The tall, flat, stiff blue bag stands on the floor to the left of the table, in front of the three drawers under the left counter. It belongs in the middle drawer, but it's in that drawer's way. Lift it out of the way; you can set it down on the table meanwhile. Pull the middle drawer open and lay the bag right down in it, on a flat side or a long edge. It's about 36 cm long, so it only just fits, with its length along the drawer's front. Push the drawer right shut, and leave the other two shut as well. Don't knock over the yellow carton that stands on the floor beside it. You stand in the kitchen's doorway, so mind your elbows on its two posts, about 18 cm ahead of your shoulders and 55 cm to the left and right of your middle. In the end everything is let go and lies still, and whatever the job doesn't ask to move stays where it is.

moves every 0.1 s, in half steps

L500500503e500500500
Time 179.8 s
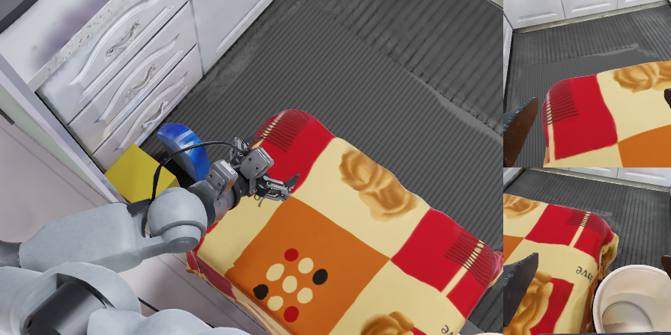C571 R603760238531556577593500462101e504723128 L516761344559558556568502427101e383726276

L502498514504500499500e503502500
L503494530509500497500e506506500
L503494544511500498500e508510500
L504492557517500498500e511512503
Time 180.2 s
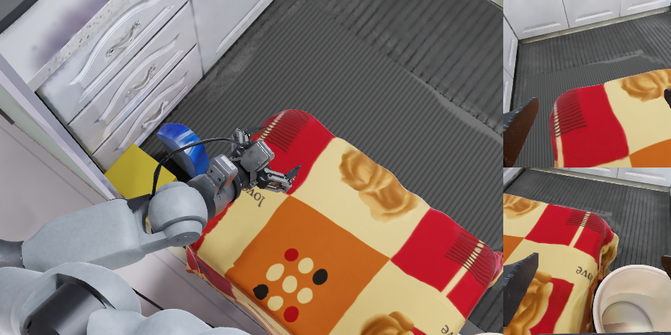C571 R603760238531556577593500462101e504723128 L517760350560553560567507426101e384727276

L503492568520500498500e515514505
L505492575521502499500e517518506
L503492579524502499500e520520506
L503494582527504502500e521520505
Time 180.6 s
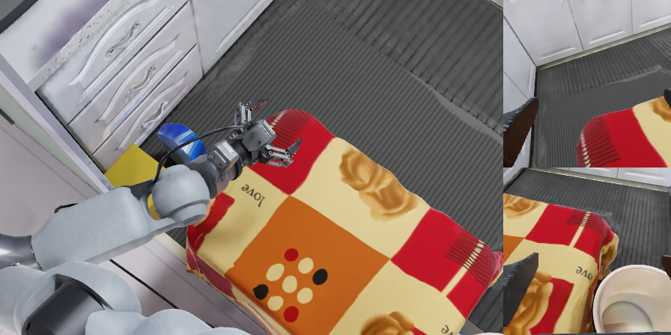C571 R603760238531556577593500462101e504723128 L518757365562541567565520427101e388730277

L500502582527508508500e524522508
L497506582528508509500e524522508
L495516579529510514500e527522508
L496532572526514519500e528524509
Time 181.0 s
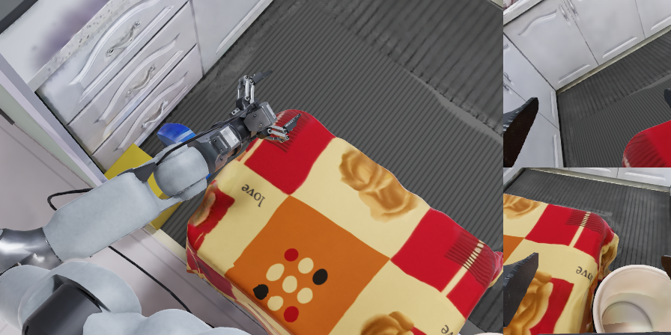C571 R603760238531556577593500462101e504723128 L519759380565532568555541428101e393734279

L491544569523514525500e532524511
L485558566520516528500e532522511
L480574557517518533500e534522512
L469592554513516537500e534520512
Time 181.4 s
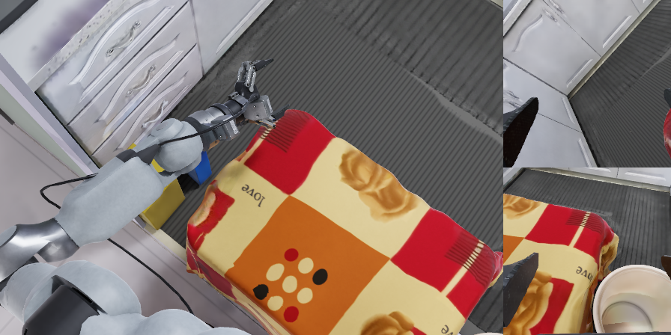C571 R603760238531556577593500462101e504723128 L517772391567538564532563429101e399739281

L463606546509516541500e535520514
L452620540504516545500e535520514
L441626531499516545500e535518514
L427632522494516547500e535516514
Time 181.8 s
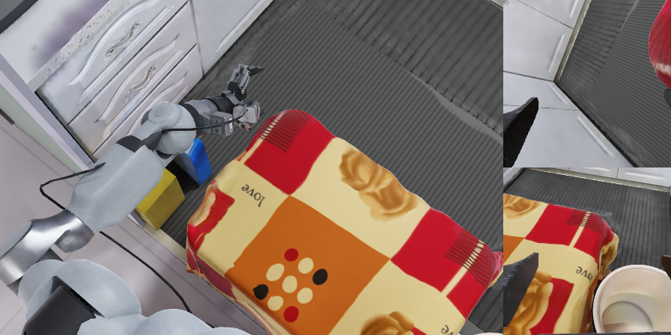C571 R603760238531556577593500462101e504723128 L506798397559558556498570429101e406743284

L416634513490514548500e535516514
L408630504487512548500e535514514
L403622495486512546500e532512514
L400612487483510543500e532510514
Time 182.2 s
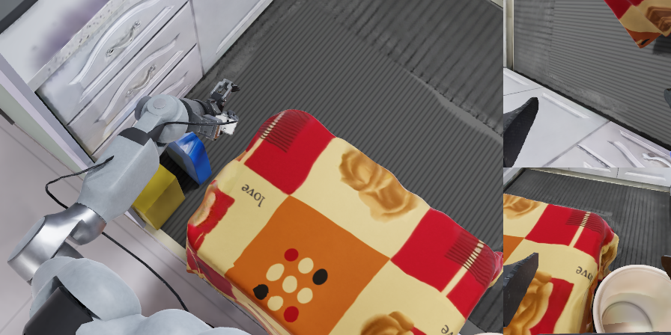C571 R603760238531556577593500462101e504723128 L486824397539581544467557425101e412745286

L399600480482508542500e531510512
L402586474480508538500e529508514
L410572472480506535500e525506512
L417558473483504532500e522506512
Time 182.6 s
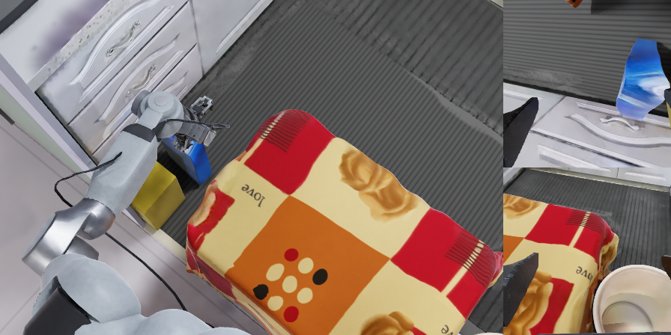C571 R603760238531556577593500462101e504723128 L465841391515594531448534421101e417747289

L434546474485504525500e520504509
L446534477488504519500e517504506
L460522483491502514500e513502505
L479512489493500507500e508502503
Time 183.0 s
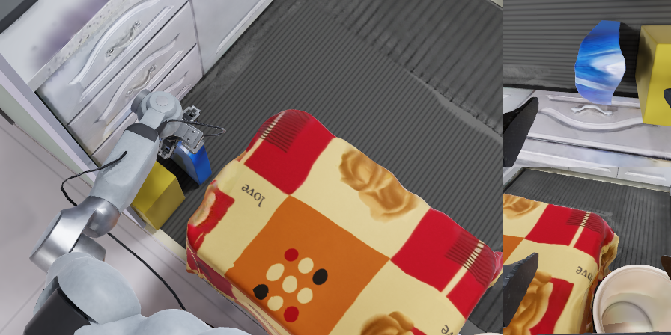C571 R603760238531556577593500462101e504723128 L454848387503597523443521421101e420747290

L494506497e506500503
hold
hold
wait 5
L504520502495518510500
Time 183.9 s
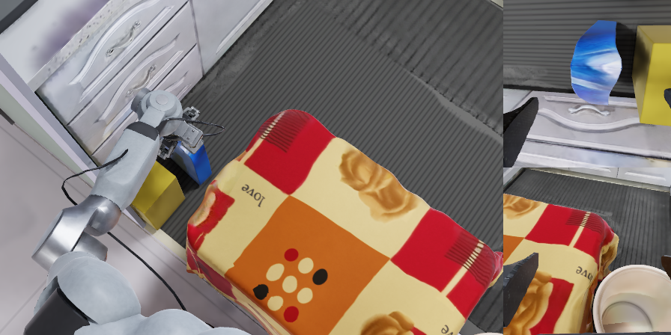C571 R603760238531556577593500462101e504723128 L454849386502598521440518422101e422747292

L510542505490534518500
L505560511491522514500
L495570515496506504500
L490576507
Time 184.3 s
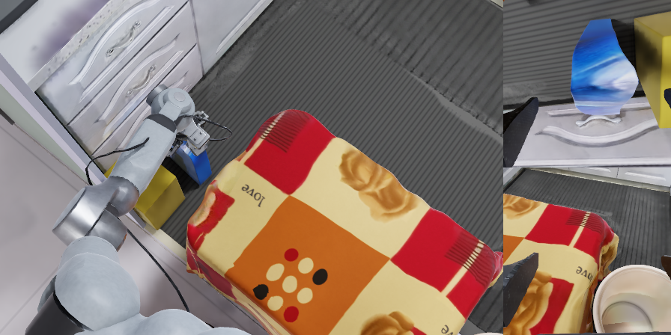C571 R603760238531556577593500462101e504723128 L456861389499598518430512430101e430745301

L487574504
L491558505501498504500
L490546504503498506500
L494526500
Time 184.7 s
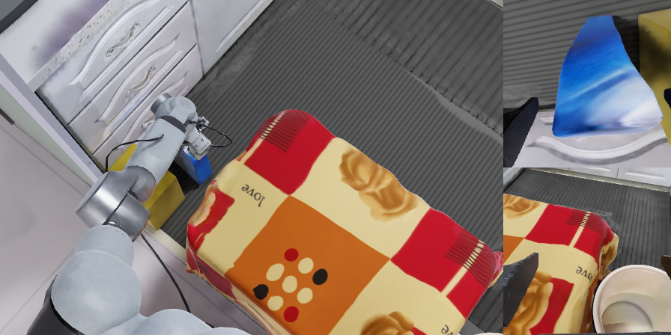C571 R603760238531556577593500462101e504723128 L455872391497598519430511430101e439743307

L493506498
L496500501
hold
L496498501
L496498501
hold
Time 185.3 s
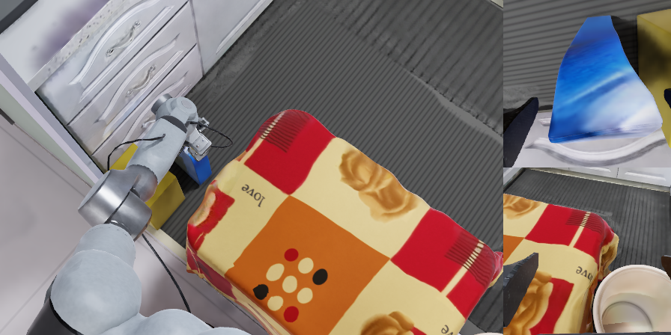C571 R603760238531556577593500462101e504723128 L455872391497598519430511430101e440742308

L496500501
hold
hold
hold
hold
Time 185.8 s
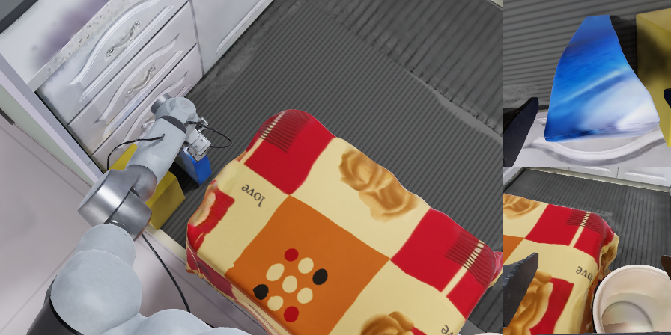C571 R603760238531556577593500462101e504723128 L454872391496598519430511430101e440742308

L500500500500500500460
L500500500500500500460
L500500500500500500460
L500500500500500500460
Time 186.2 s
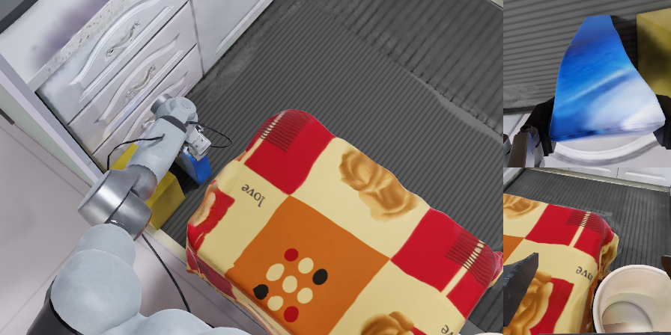C571 R603760238531556577593500462101e504723128 L454872391497598519430511430059e440742308

L500500500499500501460
L499500499499500501460
L500500497500500500460
L501500499500500500460
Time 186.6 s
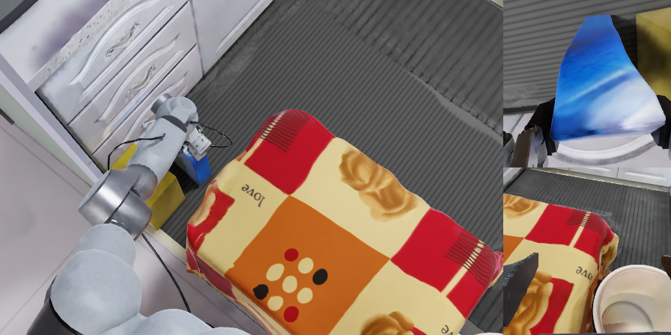C571 R603760238531556577593500462101e504723128 L454872391496598519430511430057e440742308

L500496500
L500492500
L501486501
L501478507
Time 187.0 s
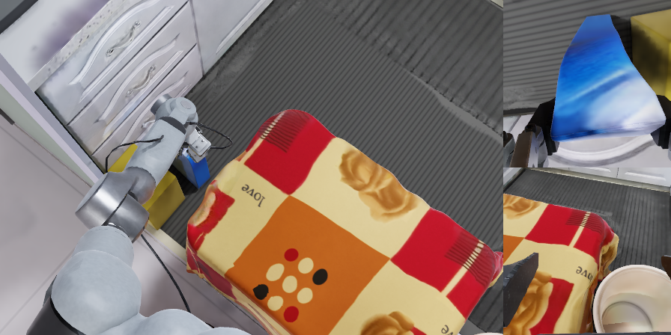C571 R603760238531556577593500462101e504723128 L454871389495598517430509429056e438743306

L502468511
L504462513
L507458507512478486490
L511458503518456475490
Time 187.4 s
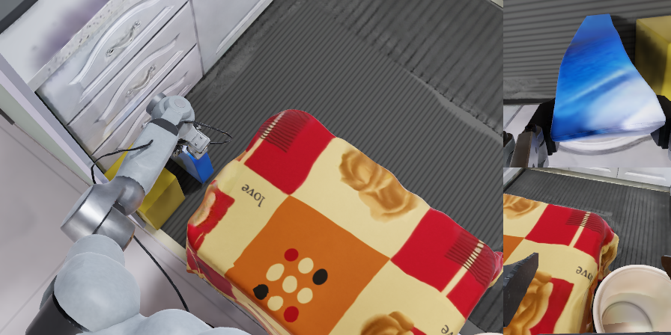C571 R603760238531556577593500462101e504723128 L454866389498598519435513425056e432745301

L510448490518450472490
L513440485515448472490
L520422486515448469490
L517406489514448468490
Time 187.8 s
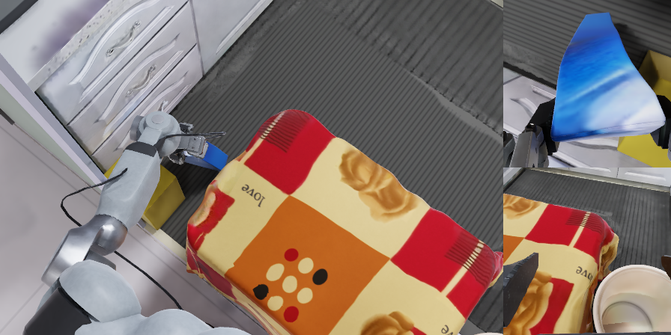C571 R603760238531556577593500462101e504723128 L456854384508595530478531408056e424752280

L514386495512450466490
L513374496512450466490
L516358502515452464490
L517348503520454462490
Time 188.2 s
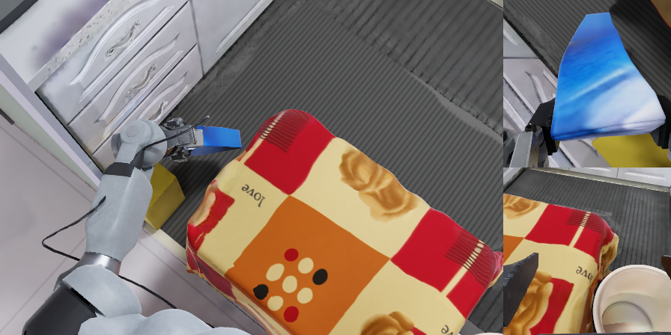C571 R603760238531556577593500462101e504723128 L459835380517591539516536408056e424755264

L523340504524460458490e504502414
L530336502527466456490e504496414
L534340498531480454490
L543342493536490450490
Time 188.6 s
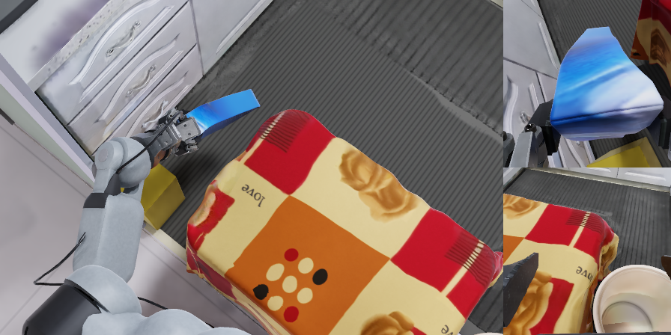C571 R603760238531556577593500462101e504723128 L468801379536572560551538423057e428755244

L541344489535502453490e494484429
L541344489535510456490e468480448
L539346488535512459490
L539346488534512457490
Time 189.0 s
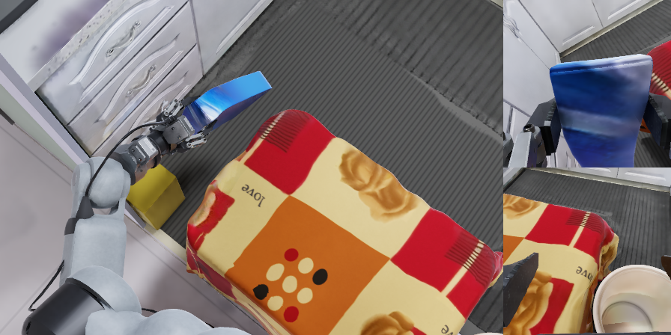C571 R603760238531556577593500462101e504723128 L478771375560540569559536428058e427752234

L539346488528510457490e481490485
L537344493524508458490e469490499
L547348497512510464490
L559346502504510463490
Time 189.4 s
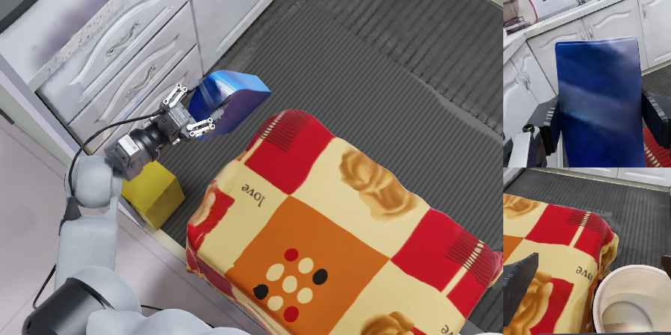C571 R603760238531556577593500462101e504723128 L486744374572514568564524427058e426752234

L580350507497504467490e497512549
L597362507491500473490e500512558
L629402494486500483490
L642426493486494488490
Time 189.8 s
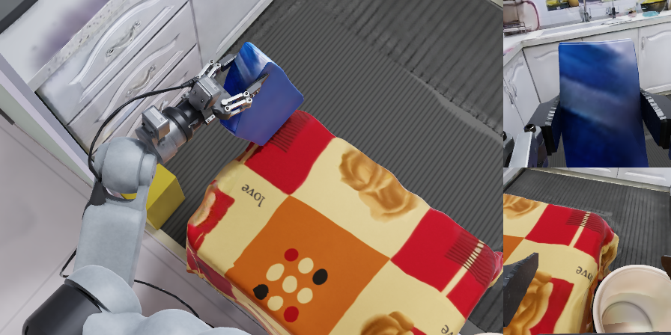C571 R603760238531556577593500462101e504723128 L502726377572511569569507428057e428755243

L643454486489492494490e558518541
L642470479492492497490e551512537
L627490474493490501490
L611494472494488503490
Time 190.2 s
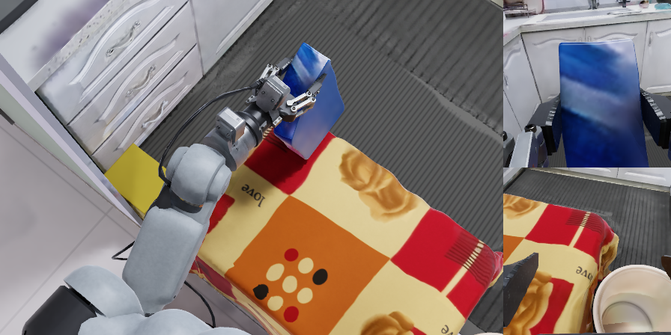C571 R603760238531556577593500462101e504723128 L528725375564519575576501435057e442758249

L567490481499494499490e524502516
L529482490e498502513
L501482501
L499484501
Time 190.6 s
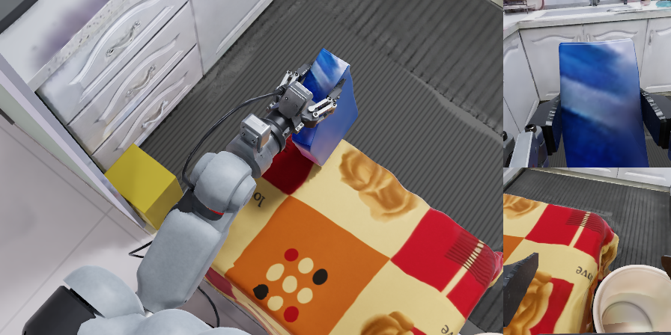C571 R603760238531556577593500462101e504723128 L536726373562521576578500437057e445758251

L499484501
L499484501
L500486500
L500488500
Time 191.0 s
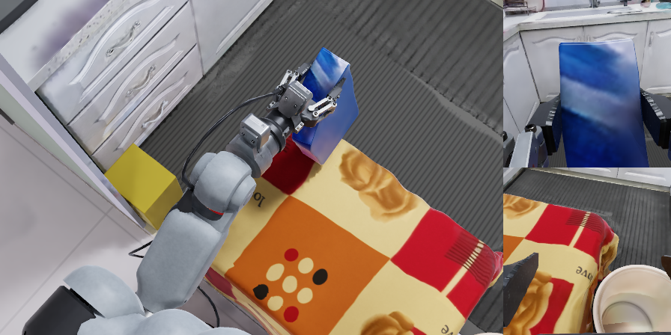C571 R603760238531556577593500462101e504723128 L536725373562520576578500437056e445758251

L500492500
L500496500
hold
hold
L497508497
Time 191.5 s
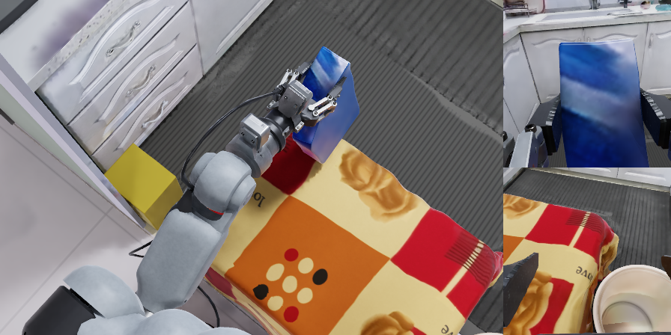C571 R603760238531556577593500462101e504723128 L536724373562519576578500437056e444758251

L496520496504500499490
L495542494504500499490e444494487
L493562493501500499490e430490489
L496556490503500497490
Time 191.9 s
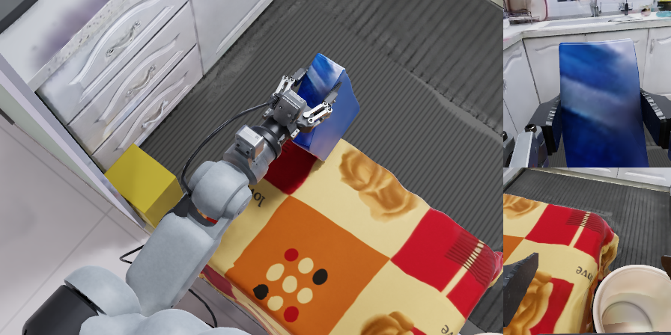C571 R603760238531556577593500462101e504723128 L535729372562513577578500437056e435757249

L497538491506500495490
L486522480509500495490e435484489
L476518465509500495490e415478489
L462518445507502496490
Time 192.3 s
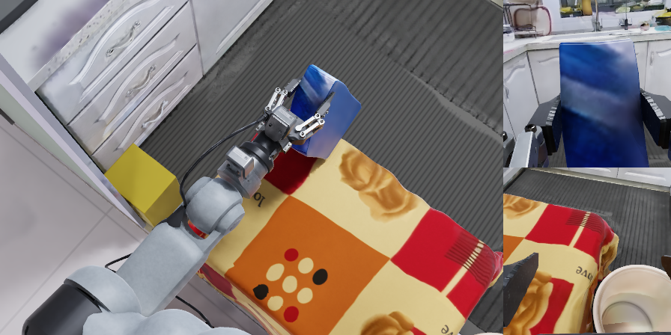C571 R603760238531556577593500462101e504723128 L531730367562503578578500438056e422753244

L450518432504502496490
L433526414503500497490e390434430
L420532403e372410431
L417550391497502506490
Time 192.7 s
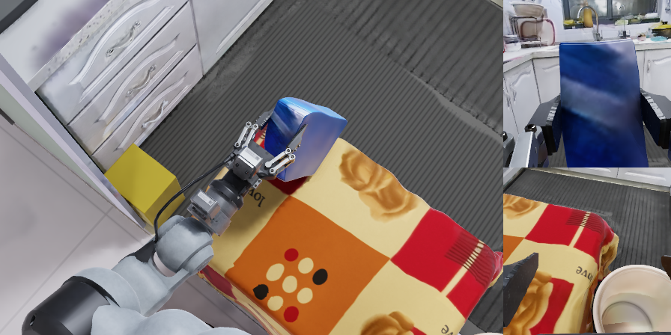C571 R603760238531556577593500462101e504723128 L517731350562496578578500438057e403739231

L417564388493502507490
L414586394485500514490e405368433
L416602395480500519490e412362453
L421618398474502522490
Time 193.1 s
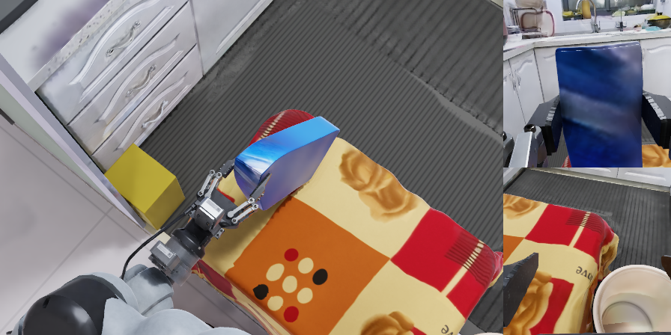C571 R603760238531556577593500462101e504723128 L501741330563503578578500437057e386715218

L422632403471500525490
L426640410471500525490
L430642417471500525490e472428493
L441630432472500523490e476452506
